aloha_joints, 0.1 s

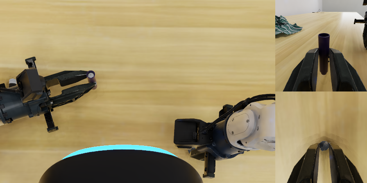R joints -60 -69 101 -34 52 35 9, 164 -97 16, 1 38 -93, 100 -7 -2, 12. L joints -9 35 -35 34 -43 -35 -63, 256 69 70, 33 -95 1, -95 -33 1, 13. Camera 0 1 842, 30 -1 -95, 1 -100 1
[-0.164, 0.605, -0.610, 0.590, -0.748, -0.604, -1.107, 0.15, -1.045, -1.212, 1.761, -0.599, 0.913, 0.605, 0.161, 0.14]

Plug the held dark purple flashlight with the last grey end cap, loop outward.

[-0.164, 0.605, -0.610, 0.590, -0.748, -0.604, -1.107, 0.00, -1.086, -1.212, 1.742, -0.634, 0.965, 0.662, 0.149, 0.08]
